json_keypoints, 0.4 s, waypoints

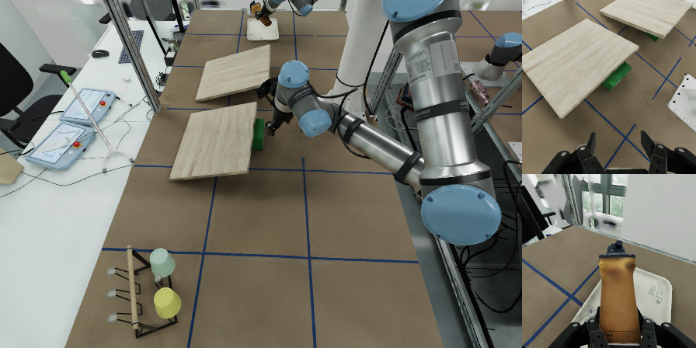R 436 -797 125, 35 -63 -69, -86 -50 2, 55. L 334 416 292, 7 -32 -95, -73 -66 16, 74. Camera 374 1121 1000, 3 -57 -82, -100 -3 -1
{"right": {"points": [393.2, -722.0, 208.4, 468.2, -778.4, 124.6, 403.3, -816.3, 125.8]}, "left": {"points": [325.5, 454.2, 405.8, 299.8, 385.0, 300.1, 368.9, 447.1, 284.6]}}

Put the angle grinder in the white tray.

{"right": {"points": [387.2, -744.9, 197.6, 444.0, -813.1, 115.0, 413.9, -829.8, 115.3]}, "left": {"points": [325.7, 454.1, 405.5, 299.8, 384.7, 300.0, 369.3, 446.9, 284.4]}}
